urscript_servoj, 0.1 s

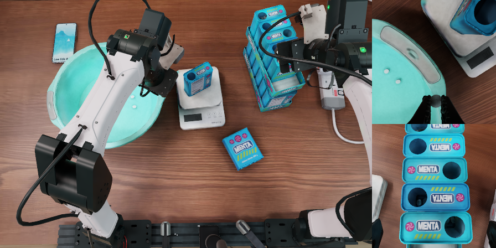R joints 3 91 86 -48 -8 -11, 418 -211 239, 57 16 -80, 27 -96 0, 88. L joints -20 106 94 -68 2 12, 365 117 166, 16 -11 -98, -52 -85 1, 8. Camera 25 43 903, 30 1 -95, -1 -100 -2
servoj([0.0480, 1.5948, 1.4991, -0.8428, -0.1435, -0.1932]) # right
rq_move(1) # right
servoj([-0.3529, 1.8503, 1.6414, -1.1787, 0.0299, 0.2091]) # left
rq_move(233) # left

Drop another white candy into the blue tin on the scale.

rq_move(0) # right
servoj([-0.4189, 1.8752, 1.7277, -1.1531, 0.0130, 0.1080]) # left
rq_move(255) # left
